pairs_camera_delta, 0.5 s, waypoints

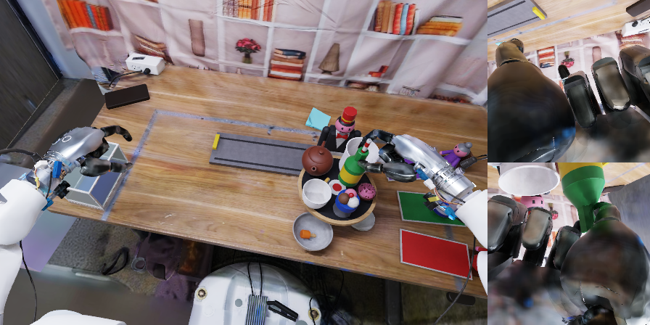R 275 -16 709, -87 1 49, -17 93 -33, 24, tips 44 -151 237, 45 -184 237, 36 -145 142, 59 -145 137, 72 -151 118. L -289 -23 747, 46 20 87, -16 -94 30, 58, tips -50 140 227, -49 210 224, -21 160 127, 2 159 126, 18 171 111. Camera 884, 0 -55 -84

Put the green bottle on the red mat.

R: position x=+66 y=-6 z=-63 rotation rx=+1.4 ry=+6.8 rz=+8.5 grip=-24 index index_x=+0 index_y=+0 index_z=+0 | L: position x=+0 y=+0 z=+0 rotation rx=+0.0 ry=-0.1 rz=-0.1 grip=+2 thumb thumb_x=+0 thumb_y=+0 thumb_z=+0 index index_x=+0 index_y=-1 index_z=+0
